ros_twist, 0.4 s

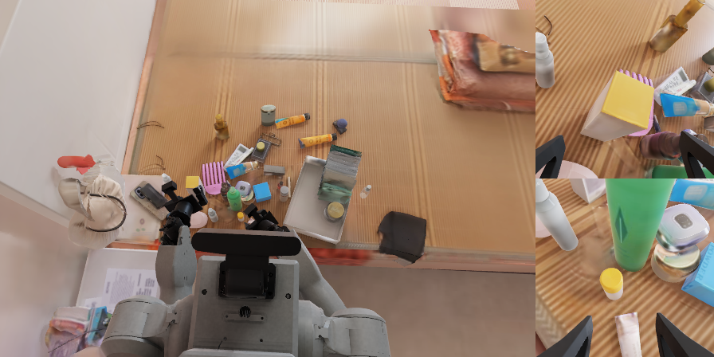R 386 39 81, 49 56 -67, 76 -65 1, 49. L 444 257 170, 80 3 -61, 32 -87 38, 89. Camera 21 -38 1378, 38 2 -93, 5 -100 0

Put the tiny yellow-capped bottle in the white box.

right_twist: {linear: {x: 0.022, y: 0.079, z: -0.080}, angular: {x: 0.00, y: 0.01, z: 0.00}}
right_gripper: {position: 0.051}
left_twist: {linear: {x: 0.000, y: 0.000, z: 0.000}, angular: {x: 0.00, y: 0.00, z: 0.00}}
left_gripper: {position: 0.089}
